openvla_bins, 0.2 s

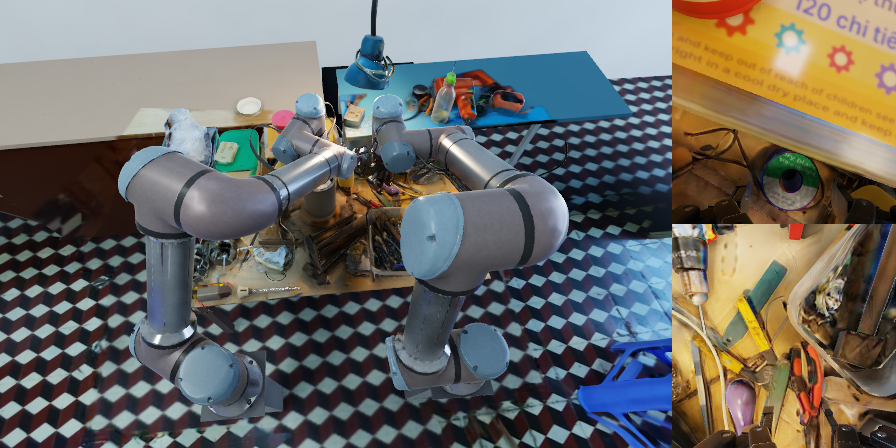R 151 -119 1105, 7 55 83, -69 63 -36, 40. L -59 -183 1197, 4 44 90, 87 -46 19, 68. Camera 1006, -1 -50 -86

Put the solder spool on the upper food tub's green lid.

128 128 128 128 128 128 117 129 131 133 128 128 128 197
